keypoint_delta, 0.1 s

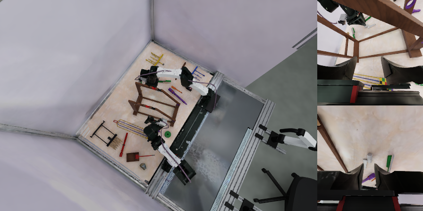R -24 1253 544, -9 100 -2, 24 4 97, 34. L -29 1155 233, 14 36 92, 82 47 -31, 80. Camera 1298, 1 96 28, 100 -1 0

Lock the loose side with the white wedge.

R501515500493499498495500506 L500500500496498502504502499
